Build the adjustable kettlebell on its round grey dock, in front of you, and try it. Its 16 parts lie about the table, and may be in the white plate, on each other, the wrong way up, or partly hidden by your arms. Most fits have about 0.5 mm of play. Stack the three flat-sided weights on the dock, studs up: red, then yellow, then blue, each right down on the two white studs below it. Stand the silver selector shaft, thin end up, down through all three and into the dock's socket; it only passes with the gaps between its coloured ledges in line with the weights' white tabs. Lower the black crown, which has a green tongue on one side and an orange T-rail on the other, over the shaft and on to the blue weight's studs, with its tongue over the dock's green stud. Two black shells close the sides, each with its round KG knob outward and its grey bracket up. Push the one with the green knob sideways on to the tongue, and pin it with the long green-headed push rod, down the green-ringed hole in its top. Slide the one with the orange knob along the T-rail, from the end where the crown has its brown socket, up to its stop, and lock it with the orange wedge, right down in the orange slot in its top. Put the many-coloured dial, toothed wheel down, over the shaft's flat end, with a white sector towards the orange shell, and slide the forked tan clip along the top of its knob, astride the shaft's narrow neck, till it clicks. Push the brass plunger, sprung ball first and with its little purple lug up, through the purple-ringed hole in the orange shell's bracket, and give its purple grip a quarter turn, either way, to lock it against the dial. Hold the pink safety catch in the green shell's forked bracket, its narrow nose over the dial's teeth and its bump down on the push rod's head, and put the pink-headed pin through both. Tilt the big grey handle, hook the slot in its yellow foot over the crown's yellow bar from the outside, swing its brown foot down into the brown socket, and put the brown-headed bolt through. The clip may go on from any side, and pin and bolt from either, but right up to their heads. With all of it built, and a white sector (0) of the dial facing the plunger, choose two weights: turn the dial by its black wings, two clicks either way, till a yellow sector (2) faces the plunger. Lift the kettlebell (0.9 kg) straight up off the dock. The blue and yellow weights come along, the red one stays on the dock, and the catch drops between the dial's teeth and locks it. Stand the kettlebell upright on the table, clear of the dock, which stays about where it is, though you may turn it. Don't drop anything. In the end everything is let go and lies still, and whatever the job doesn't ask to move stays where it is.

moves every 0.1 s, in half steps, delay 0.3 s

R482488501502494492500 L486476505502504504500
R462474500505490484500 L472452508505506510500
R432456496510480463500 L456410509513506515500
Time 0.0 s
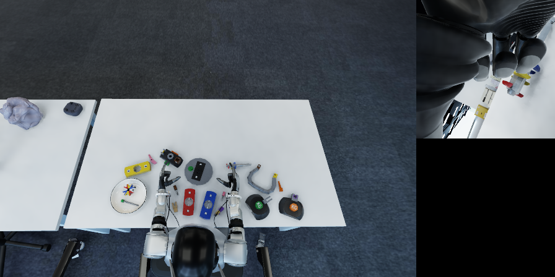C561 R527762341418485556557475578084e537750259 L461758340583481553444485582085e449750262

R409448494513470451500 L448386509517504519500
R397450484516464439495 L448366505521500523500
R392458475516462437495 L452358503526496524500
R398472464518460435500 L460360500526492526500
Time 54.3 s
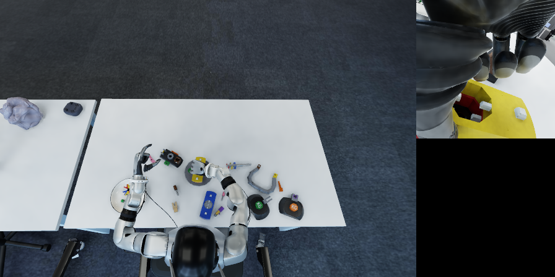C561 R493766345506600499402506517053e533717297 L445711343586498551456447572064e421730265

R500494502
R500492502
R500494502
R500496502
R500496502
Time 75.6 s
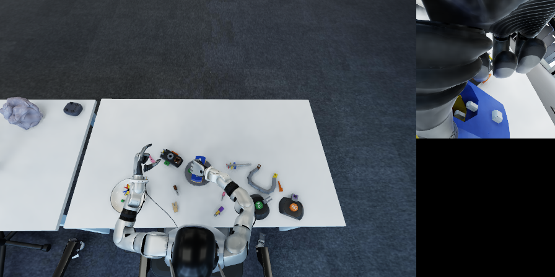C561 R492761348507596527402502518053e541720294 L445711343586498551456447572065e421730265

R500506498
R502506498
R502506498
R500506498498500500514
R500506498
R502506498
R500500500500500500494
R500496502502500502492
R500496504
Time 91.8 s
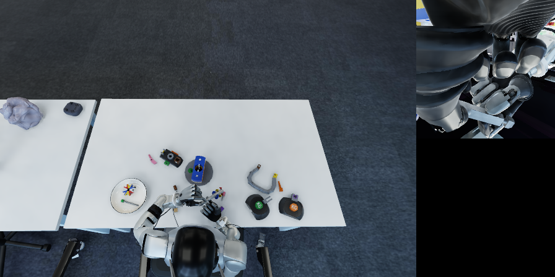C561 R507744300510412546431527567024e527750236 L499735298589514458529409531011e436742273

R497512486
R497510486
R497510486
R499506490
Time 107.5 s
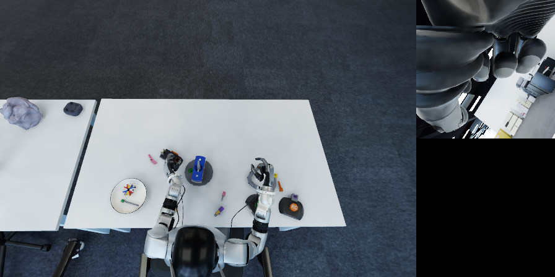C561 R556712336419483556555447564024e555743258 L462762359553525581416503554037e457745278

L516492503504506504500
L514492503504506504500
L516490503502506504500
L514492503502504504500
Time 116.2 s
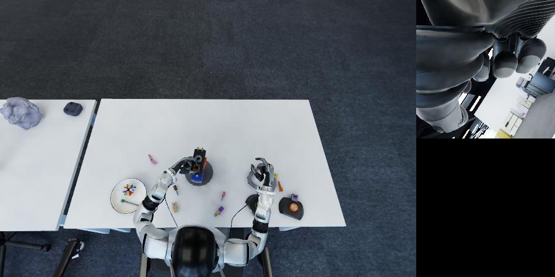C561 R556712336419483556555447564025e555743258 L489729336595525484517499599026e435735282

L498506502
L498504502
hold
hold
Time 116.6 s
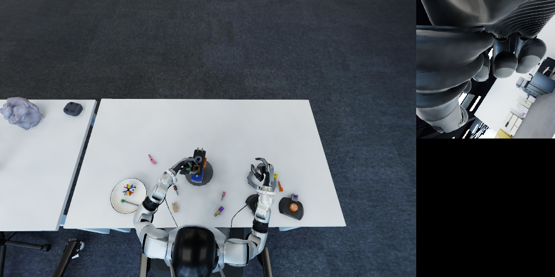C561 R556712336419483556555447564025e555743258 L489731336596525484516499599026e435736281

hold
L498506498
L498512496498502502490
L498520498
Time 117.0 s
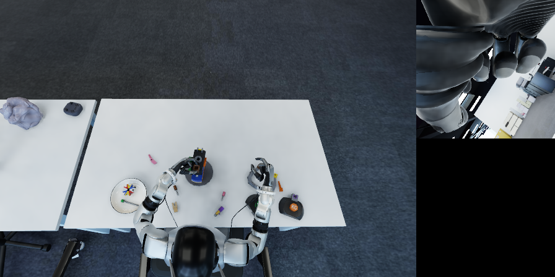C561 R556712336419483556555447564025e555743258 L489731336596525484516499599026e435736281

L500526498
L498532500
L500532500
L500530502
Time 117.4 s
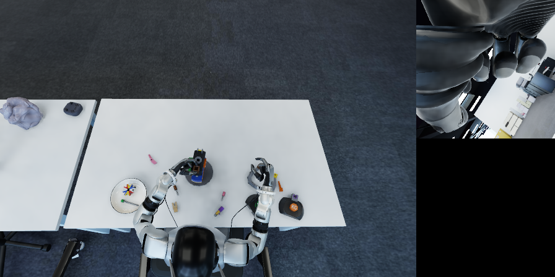C561 R556712336419483556555447564025e555743258 L489733336595526484517500599026e435736280

L500528500
L500520500
L502516500
L502516500
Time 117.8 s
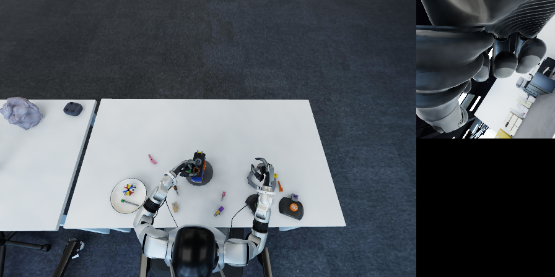C561 R556712336419483556555447564025e555743258 L489739336595526484517500599026e435738278

L500518498
L500512498
L500510500
L502510500
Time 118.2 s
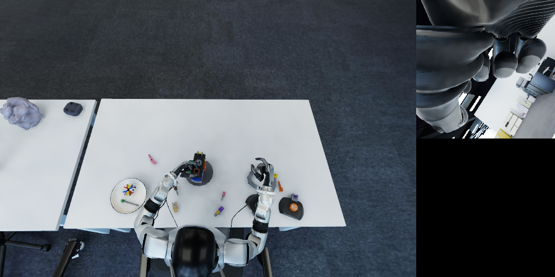C561 R556712336419483556555447564025e555743258 L489742336595526484517500599026e436739278

L502510498
L502506498
hold
hold
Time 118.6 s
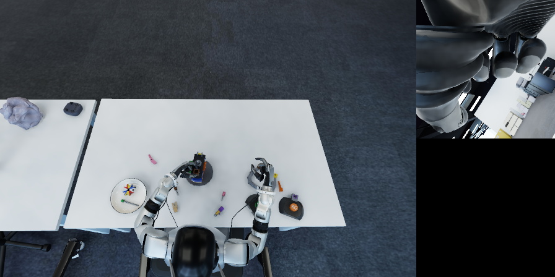C561 R556712336419483556555447564025e555743258 L489744336595526484517500599026e436739277

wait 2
L500504498
L502510498
L502518498
L500522500
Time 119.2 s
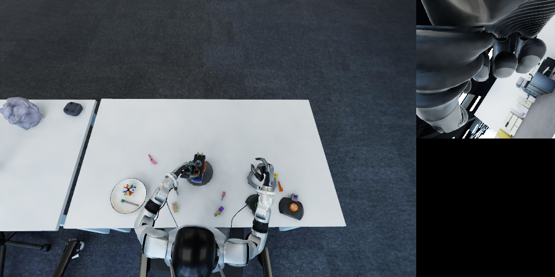C561 R556712336419483556555447564025e555743258 L489745336595526484517500599026e436740277

L500520500
L500518500
L500518500
L500514500
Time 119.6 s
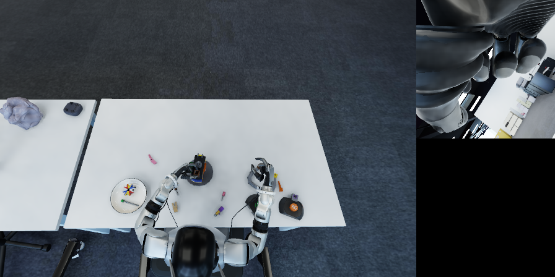C561 R556712336419483556555447564025e555743258 L489747335595526484517500599026e437740276

L500514500
L500512498
L500510498
L500504498
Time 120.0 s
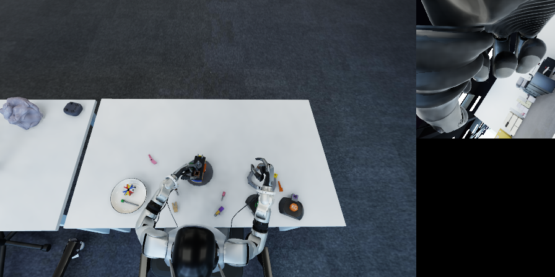C561 R556712336419483556555447564025e555743258 L489750336595526484517500599026e437741276

hold
hold
hold
L502502500500500498514
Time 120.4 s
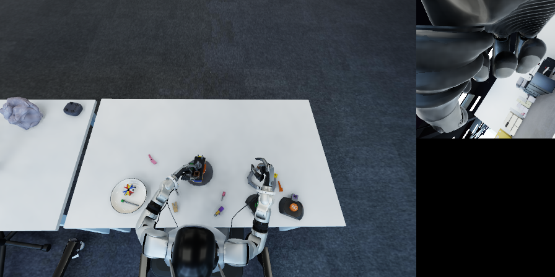C561 R556712336419483556555447564025e555743258 L489751335595526484517500599026e438741275

hold
hold
L498504500498500500493
L498504500498500500492
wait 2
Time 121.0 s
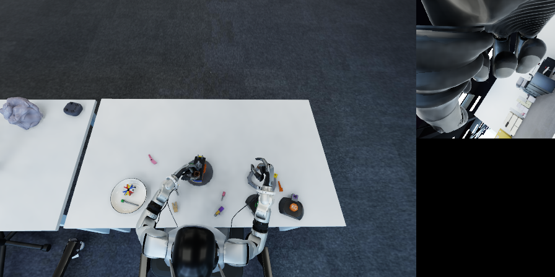C561 R556712336419483556555447564025e555743258 L490751335595525484517498599031e438741275

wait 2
L498500500500500500509
L496500498500500500509
L490492501
L486482501
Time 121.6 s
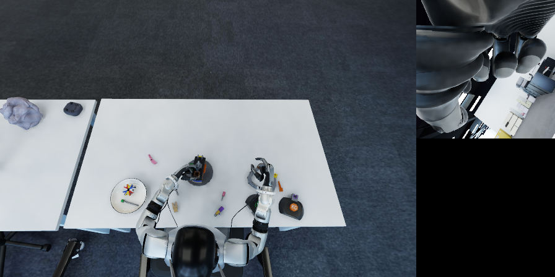C561 R556712336419483556555447564025e555743258 L489752336595525484517499599028e438741275

L480464503
L476452503
L484464503
L494478502
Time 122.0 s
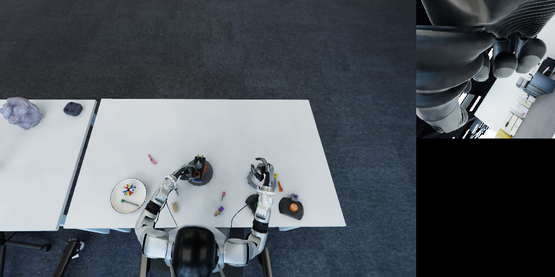C561 R556712336419483556555447564025e555743258 L488750335595526483517499598030e437741275

L500490502
L500492504
L500492504
L500492502
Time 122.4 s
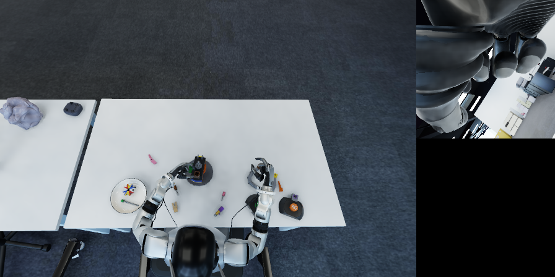C561 R556712336419483556555447564025e555743258 L485746336595526483517500599030e435739275

L498494502
L500496502
hold
hold
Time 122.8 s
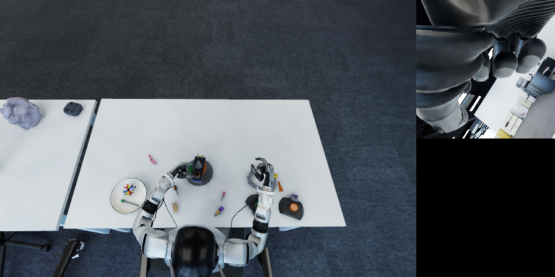C561 R556712336419483556555447564025e555743258 L485746336595526484517499599030e435739275

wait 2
R494522498494498492500 L494478502502498500500
R488542499487498485500 L488456503
R484584495470496468507 L459442511518484497500
R481612491459496456507 L433444518530472492500
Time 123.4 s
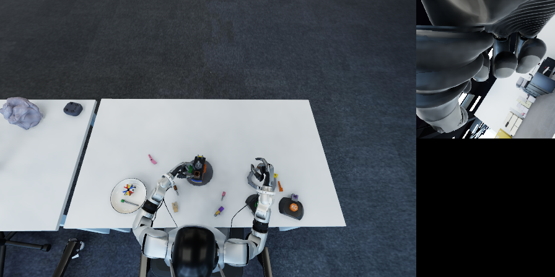C561 R556712336419484556555447564025e555743258 L485745336595526484517499599030e434739275

R489628479451500449510 L407436526545460489500
R498630472451504447508 L398422530555456489500
R514620461449510445511 L391412527559452488500
R525612454449514445508 L391408523558452490500
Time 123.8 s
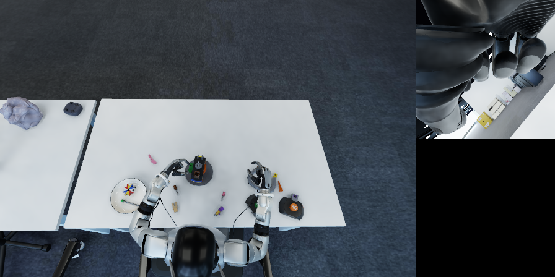C561 R553727335417510555544450575030e557742253 L477737338597524498505489599030e432738273

R535596444449520447510 L399416514547456489500
R540582439449522449508 L406424508539460490500
R544562433447524451506 L422442501525466490500
R546550429443524453500 L434452496518472493500
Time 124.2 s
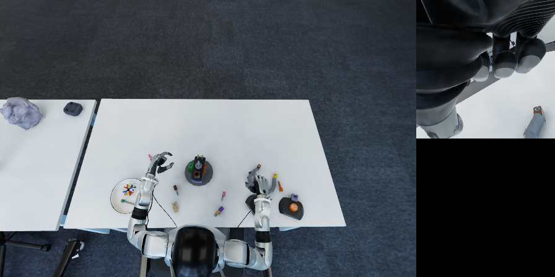C561 R555748327430552549533464587042e560739245 L459722343595511531476458588030e430739268

R542536427443524457500 L462474496510484497500
R538526428443522459500 L482490497504492500500
R528518438450518467500 L494502498
R523512449456514473500 L498504498
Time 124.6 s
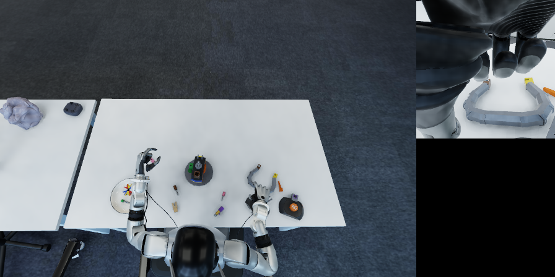C561 R562759316455583532536484592048e564734242 L447711343587499549458447573030e430739267

R522524461473510486500 L498504498
R526536468487506491500e493506478 L498506498
R521528481496504496500e491512477 L498504500
R518508495
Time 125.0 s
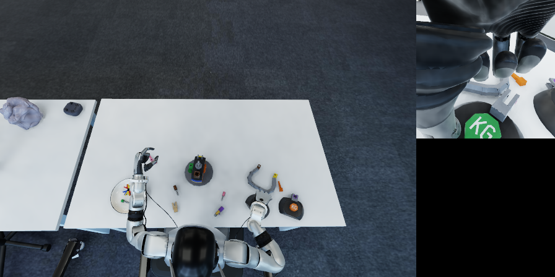C561 R565762306473596508541504591048e568729244 L445710343586498551456446572030e430739267

R514496501504502496500
R510498499
R508500498
R508500498
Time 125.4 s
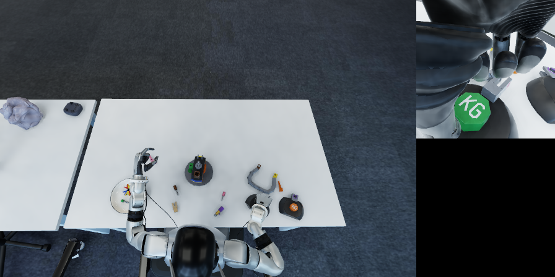C561 R567766303475597504542508590048e567730242 L445711343586498551456446572030e429739266

R508500498
R506500500
hold
hold
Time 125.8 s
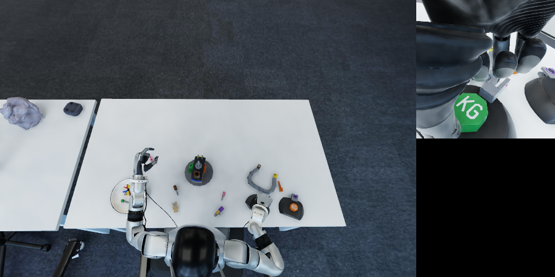C561 R568766303475597504543507590048e567730241 L445711343586498551456446572030e429739266

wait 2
R504508498
R508516496
R510522493
R508522494
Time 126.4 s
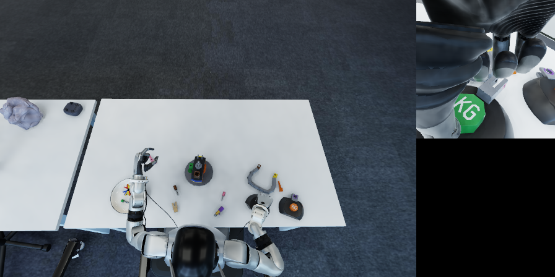C561 R569766303476597505544506590048e567730241 L445711343586498551456446572030e429739266

R504516498498500500489
R500512502498500500489
R498508502498500500460
R498506500500500500461
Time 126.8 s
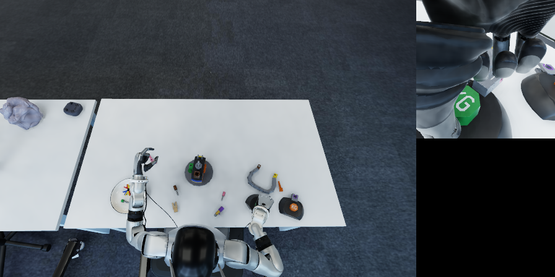C561 R570769302476597505544506590047e566731240 L445711343586498551456446572030e429739266

R498504498500500500468
R498504498500500500468
R498504498498500500468
R496494498
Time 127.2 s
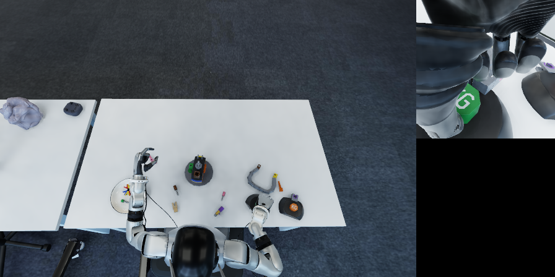C561 R570770302477597505544506590037e566731240 L445711343586498551456446572030e429739266

R496484498
R496466498
R498452502
R500462502
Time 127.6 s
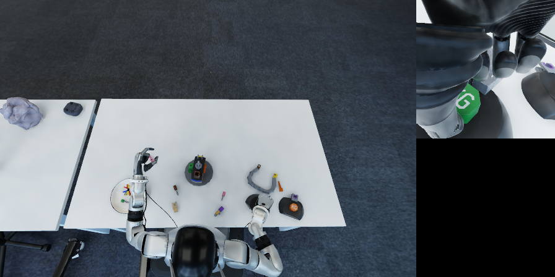C561 R570770302477597504544507589037e566731240 L445711343586498551456446572030e429739266

R500482502
R500494502
hold
hold
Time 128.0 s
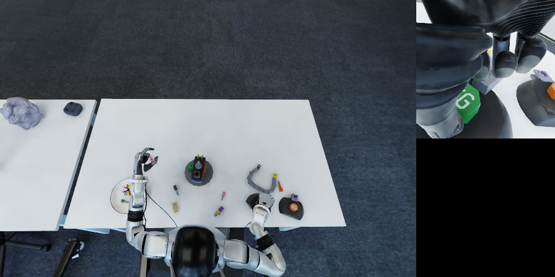C561 R570764302477597504544507590037e568728241 L445711343586498551456446572030e429739266

hold
hold
hold
R479486517508490496490
R458476535515482489490
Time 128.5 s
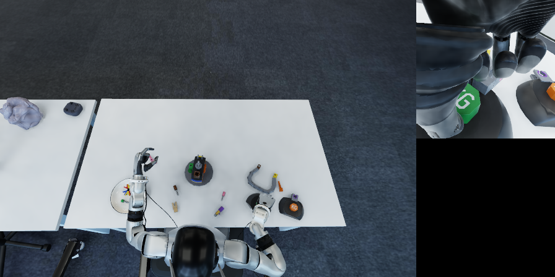C561 R570764302477597504544507589037e568728241 L445711343586498551456446572030e429739266

R429464552523468479490
R411460560526458472490
R397458554530450470490
R391460547530446470490
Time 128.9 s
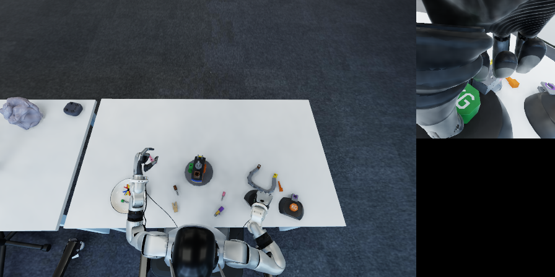C561 R566760307480598509538500593037e568729244 L445711343586498551456446572030e429739266

R382460537528440470490
R378460532528434470490
R375466520528428472490
R372470510528426472490
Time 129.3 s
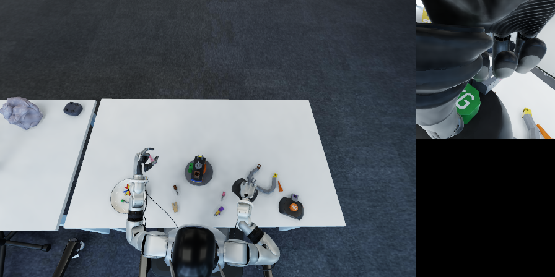C561 R548752317491597523508478597037e565733252 L445711343586498551456446572030e429739266

R376476498524422474490
R379482489523420477490
R390492479517420477490
R396500472513418479490
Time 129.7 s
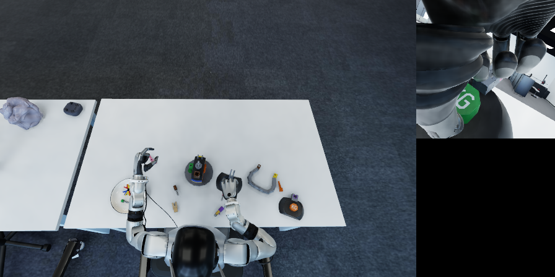C561 R527746321495593537464464586037e563735258 L445711343586498551456446572030e429739266

R408508468509418479490
R418514463505416480490
R431524460501418478490
R439528458497418476490e502472534
